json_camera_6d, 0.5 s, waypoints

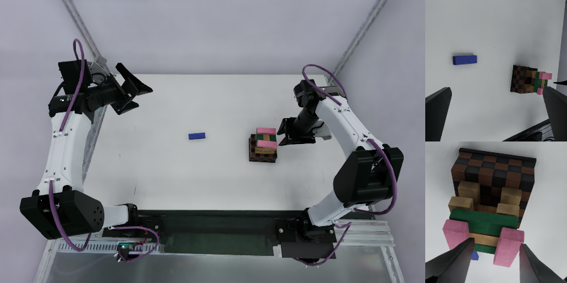R 260 -10 812, -3 46 89, -3 89 -46, 46. L -236 -149 715, 44 -40 80, 68 -43 -59, 92. Camera 852, -1 -48 -88
{"right": {"position": [0.260, -0.010, 0.812], "rotation": [0.999, 0.039, 0.012, -0.029, 0.885, -0.464], "gripper": 0.046}, "left": {"position": [-0.236, -0.149, 0.715], "rotation": [-0.583, -0.809, -0.082, 0.682, -0.431, -0.591], "gripper": 0.092}}

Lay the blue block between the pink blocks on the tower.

{"right": {"position": [0.176, -0.034, 0.816], "rotation": [0.931, -0.355, 0.085, 0.361, 0.862, -0.357], "gripper": 0.051}, "left": {"position": [-0.236, -0.149, 0.715], "rotation": [-0.582, -0.809, -0.083, 0.682, -0.430, -0.592], "gripper": 0.092}}
